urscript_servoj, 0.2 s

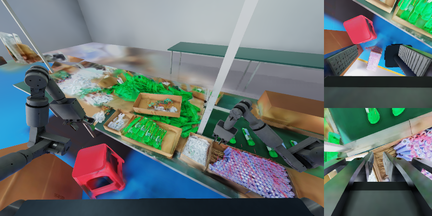R joints -73 71 82 -117 29 115 83, 460 -372 123, 18 -15 -97, -72 -70 -3, 21. L joints 37 80 -91 -110 -54 149 -54, 431 417 295, 2 -2 -100, -3 -100 2, 81. Torso joints 154. Base. Camera 56 0 774, 75 0 -66, -1 -100 -1
servoj([-1.2706, 1.2418, 1.4339, -2.0435, 0.5148, 2.0058, 1.4439]) # right
rq_move(189) # right
servoj([0.6524, 1.4030, -1.5855, -1.9257, -0.9373, 2.5935, -0.9477]) # left
rq_move(0) # left
set_torso([0.154])
set_base([0.000, 0.000, 0.0000])

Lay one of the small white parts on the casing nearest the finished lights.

servoj([-1.2014, 1.3423, 1.4313, -1.9606, 0.5335, 2.0590, 1.4899]) # right
rq_move(191) # right
